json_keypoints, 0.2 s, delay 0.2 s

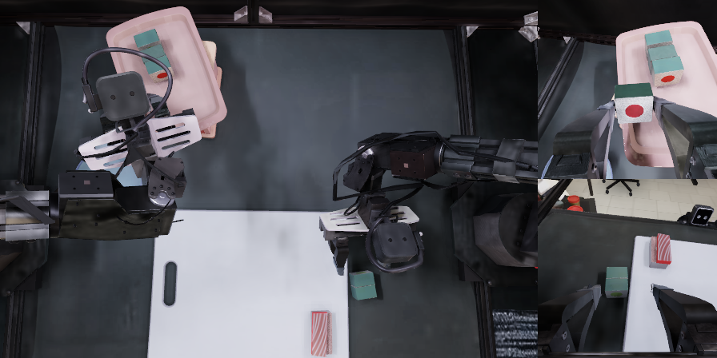R -60 -181 76, -80 -3 -60, -8 99 6, 58. L 194 175 175, 78 30 -55, 30 -95 -10, 36. Camera 2 -2 728, 14 -4 -99, -1 -100 4
{"right": {"points": [36.2, -177.3, 148.0, -56.2, -220.3, 73.4, -62.9, -142.2, 78.0]}, "left": {"points": [99.9, 138.4, 240.8, 201.9, 148.2, 172.4, 185.3, 201.0, 177.8]}}

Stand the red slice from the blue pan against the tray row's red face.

{"right": {"points": [22.9, -183.9, 132.9, -69.5, -235.6, 64.0, -79.0, -156.9, 63.2]}, "left": {"points": [109.1, 111.3, 224.4, 217.4, 140.8, 180.8, 210.8, 159.6, 181.7]}}
